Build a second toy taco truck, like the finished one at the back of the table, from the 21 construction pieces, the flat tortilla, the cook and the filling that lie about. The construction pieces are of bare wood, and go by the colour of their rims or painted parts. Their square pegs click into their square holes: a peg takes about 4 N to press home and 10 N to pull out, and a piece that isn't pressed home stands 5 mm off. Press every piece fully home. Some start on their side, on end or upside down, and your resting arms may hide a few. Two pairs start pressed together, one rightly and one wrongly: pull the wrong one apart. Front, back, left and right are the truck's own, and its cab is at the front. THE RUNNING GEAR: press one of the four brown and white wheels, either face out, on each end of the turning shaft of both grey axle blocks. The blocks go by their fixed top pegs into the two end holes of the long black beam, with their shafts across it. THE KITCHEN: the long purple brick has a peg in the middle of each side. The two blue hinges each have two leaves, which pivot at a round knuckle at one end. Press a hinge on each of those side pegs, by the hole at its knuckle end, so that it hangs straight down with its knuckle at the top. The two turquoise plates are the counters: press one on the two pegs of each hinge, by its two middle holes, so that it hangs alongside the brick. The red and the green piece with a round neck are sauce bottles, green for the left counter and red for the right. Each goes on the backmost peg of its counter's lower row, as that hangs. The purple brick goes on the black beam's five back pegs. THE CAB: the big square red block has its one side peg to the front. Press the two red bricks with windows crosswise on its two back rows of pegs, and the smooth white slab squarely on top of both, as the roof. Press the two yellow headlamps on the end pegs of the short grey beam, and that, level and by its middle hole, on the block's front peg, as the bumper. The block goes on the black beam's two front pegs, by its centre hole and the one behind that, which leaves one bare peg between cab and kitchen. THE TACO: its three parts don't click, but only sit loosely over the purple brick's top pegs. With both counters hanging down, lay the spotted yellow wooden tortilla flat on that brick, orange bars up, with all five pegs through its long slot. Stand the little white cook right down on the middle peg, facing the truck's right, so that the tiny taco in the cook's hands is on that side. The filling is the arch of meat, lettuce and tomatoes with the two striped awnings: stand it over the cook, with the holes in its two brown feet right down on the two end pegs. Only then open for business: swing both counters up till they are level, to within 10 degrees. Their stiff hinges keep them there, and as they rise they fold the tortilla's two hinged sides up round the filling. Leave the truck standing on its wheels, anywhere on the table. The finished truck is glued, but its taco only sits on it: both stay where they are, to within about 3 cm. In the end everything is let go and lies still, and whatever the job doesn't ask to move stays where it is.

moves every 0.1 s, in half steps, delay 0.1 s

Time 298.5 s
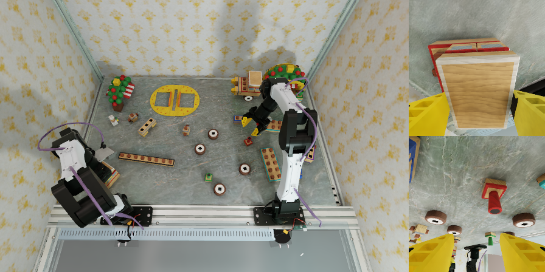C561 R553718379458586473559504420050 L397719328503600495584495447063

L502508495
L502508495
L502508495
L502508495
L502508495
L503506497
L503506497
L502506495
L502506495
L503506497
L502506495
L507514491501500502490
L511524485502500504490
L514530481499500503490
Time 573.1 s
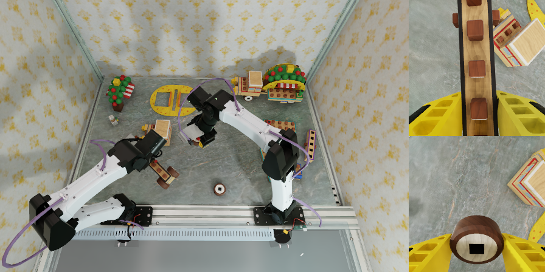C561 R494695356464593496442481579051 L446702341486585551568471568031

R491432478495506524490 L549474497539504479490
R488438477495504524490 L551472498540504477490
R486434473498504525490 L558472499546504474490
R481428471499504529490 L579476486551512472490
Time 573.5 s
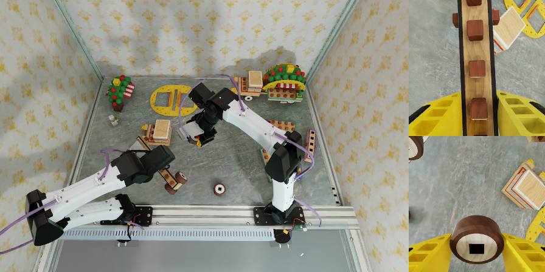C561 R492690354458591495446480582051 L455701337497578563570457557031

R481424471500506530490 L586474488553512467490
R476446475500502526490 L585470490553510462490
R470470480500500522490 L586468494555508460490
R471480484501498519490 L562468502542502467490
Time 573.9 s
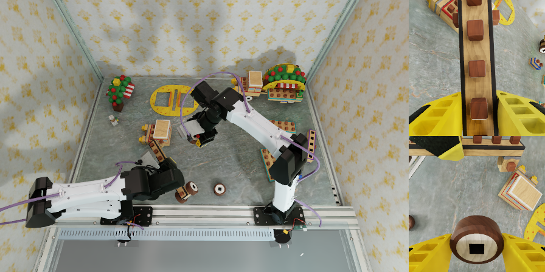C561 R492685352453588495451479584051 L468703332514564575572441537031

R473486488503498516490 L557468502541500468490
R473484492505498517490 L555466501538502467490
R473484492505498517490 L556474494538506471490
R476482495505498517490 L542472497530502474490
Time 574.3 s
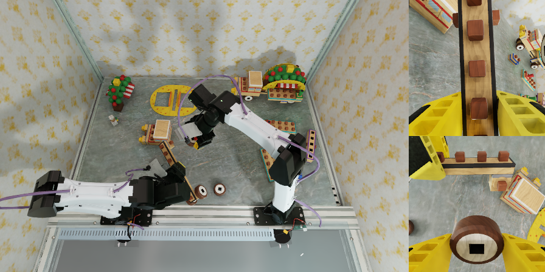C561 R490688350453588494451480585051 L477703330525551583567429524031

R481474495505498517490 L538470501529502477490
R483470496505496517490 L531470502527502478490
R485468495504496516490 L528478499525504481490
R486468493504496516490 L525476498523502484490
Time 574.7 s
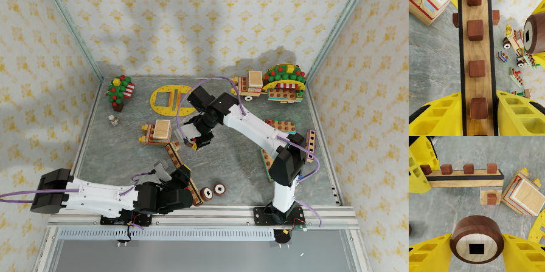C561 R489689351452588495452479585051 L482704328531541586562423515031

R486468493504496516490 L525474498522502484490
R487470495504496514490 L523476499522502484490
R491474493505498511490 L521476498520502485490
R496482495503498507490 L519476499520502485490
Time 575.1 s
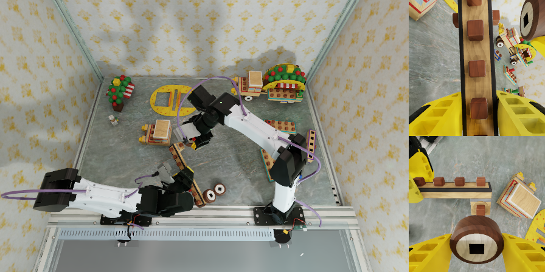C561 R487687350449586495452476584051 L486706328535535587560420509031

R497490497 L514472498516500487490
L509472501512498488490
R501506502 L504470500511496489490
R501506502 L501474502509496492490
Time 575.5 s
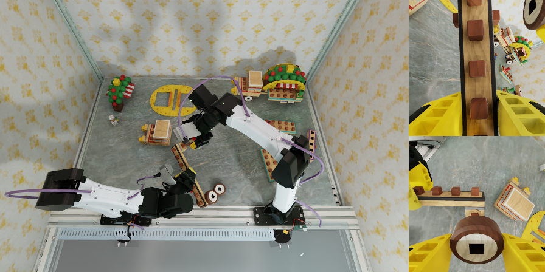C561 R487685350446584496452474584051 L487706327537532587558418505031

R501506502 L501474502509498492490
R501506502 L501476502509498492490
R501506502 L500480500508498492490
R501506502 L498484501505498496490
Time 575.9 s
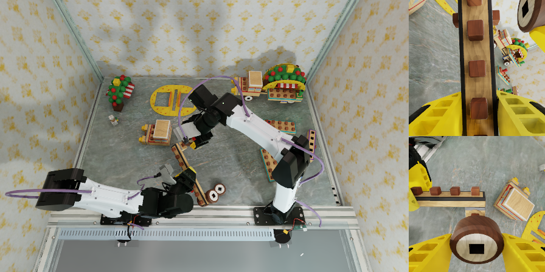C561 R487685350446584496452473584051 L488704327537529588556417503031

R501506502 L498488501
R501506502 L498494501
R501504502
R501504502
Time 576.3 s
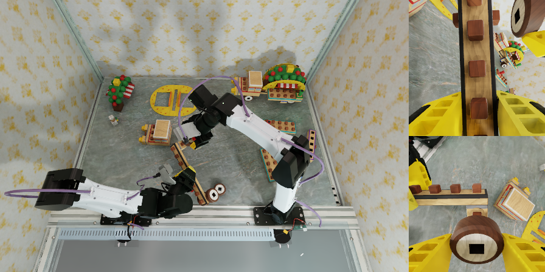C561 R487685350446584496452474584051 L488703328537526589555416502031

R501504502
hold
R498506501504496500490
R496508500509492501490
R493510499512486502490
R490504498517484504490
R489502500515486505490
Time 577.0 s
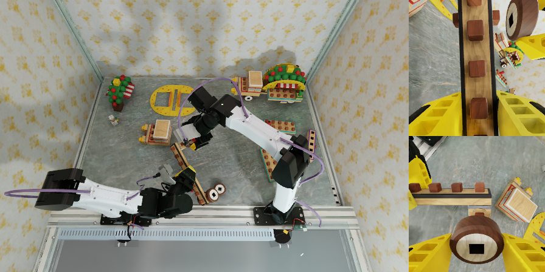C561 R486687349447584495450473582051 L488703328537526589555416502031

R487504501512490503490
R488500503510494504490
R488502503510496504490
R493500503508496503490
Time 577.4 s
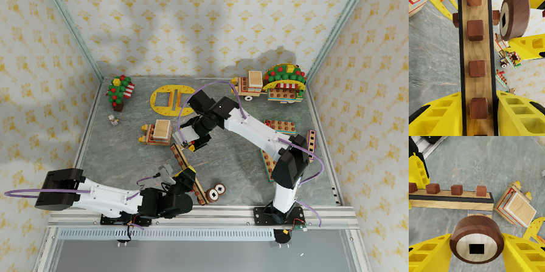C561 R485689349446584495447470580051 L488703328537526589555416502031

R494496502507496501490
R497490503507498501490
R497490503507498501490
R497490503507498501490
R497490503507498501490
R499492503507498501490
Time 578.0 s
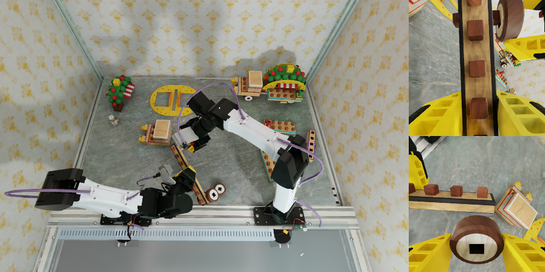C561 R484690349446584495447470579051 L488703328537526589555416502031

R500490504507498501490
R499490503
R499492503
R501490502
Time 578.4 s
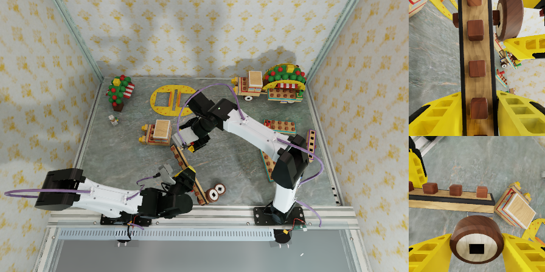C561 R484690349446584497446468578051 L488703328537526589555417502031

R500492500
R500492500
R500492500
R500494500
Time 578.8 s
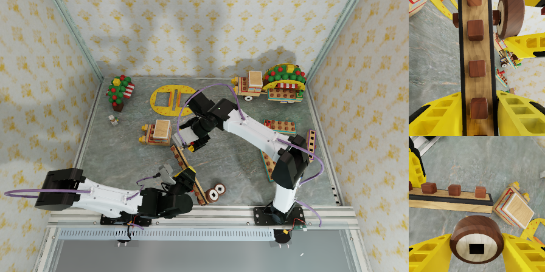C561 R484690349446584497446467577051 L488703328537527589555417502031

R500496500
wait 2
L506488500500500496490
L513478499501500493490
L513478499501500493490
L509484501500500494490
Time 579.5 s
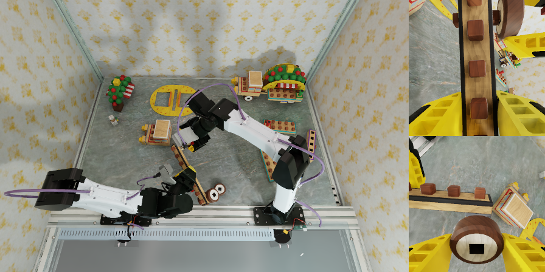C561 R484689349445584498446467577051 L488702327537526589554416502031

R499506498497500499490 L511480500501500493490
R499514498 L513474499502500490490
R498520496496500495490 L516470497502502488490
R498524494493498494490 L520464496503502488490
R497532493493498494490 L523456497504502483490
R497538493492498492490 L526448495504502483490
R497538493492498492490 L526448495503502481490
R497538493492498492490 L526450495503502481490
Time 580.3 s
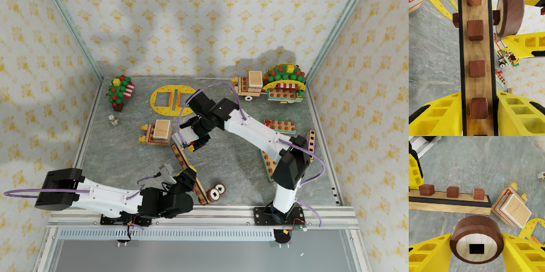C561 R484688349445583498446466577051 L489701327537526589554416502031

R497538493492498492490 L526450495505504481490
R497540493492498492490 L526450495505504481490
R497538493492498492490 L526450495505504481490
R497534493492498492490 L523456497504502483490
R498528494493498494490 L520462496503502486490
R498522494494500496490 L518468497503502488490
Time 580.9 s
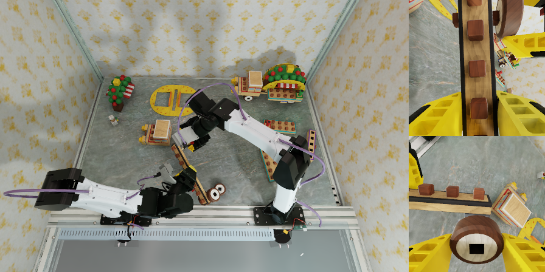C561 R484688349445583498446466577051 L489701327537526589553416502031

R498518496494500496490 L514474498502502490490
R499514498495500498490 L513480499501500491490
R498514496 L513480499501500493490
R498514496 L513480499501500493490
R498514496 L513480499502500490490
R500514500 L510484498501500491490
R500514500 L504494500
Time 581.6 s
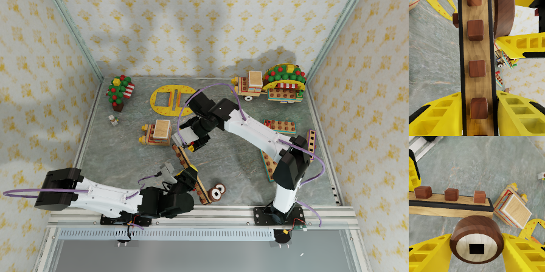C561 R484688349445583498446466577051 L490699327538526589552415502031

R500514500 L504494500
R501512502 L502496499
R500512500
R500512500
R500512500
R500510500
R500510500
R500510500
R500510500
R500510500
R500512500
R500510500
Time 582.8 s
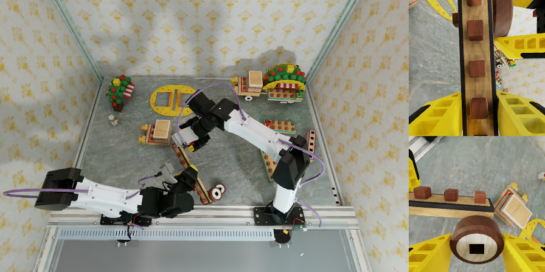C561 R484688349445583498446467577051 L490699327538525589551414502031

R500512500
R500512500
R500512500
R500506500499500498490
